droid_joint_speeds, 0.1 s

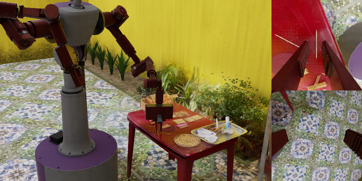R joints 67 37 -40 -116 93 64 18, 509 -404 477, 48 1 -88, 56 -77 29, 92. L joints 31 85 -25 -66 -39 84 -2, 547 178 29, 0 0 -100, -77 -64 0, 20. Base. Camera 1403 -1231 881, -55 76 -34, 81 59 0

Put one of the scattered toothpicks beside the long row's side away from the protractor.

[0.00, 0.00, 0.00, 0.00, 0.00, 0.00, 0.00, 0.00, 0.01, 0.01, 0.01, 0.04, 0.00, -0.04, 0.00, 0.80, 0.000, 0.000, 0.00]
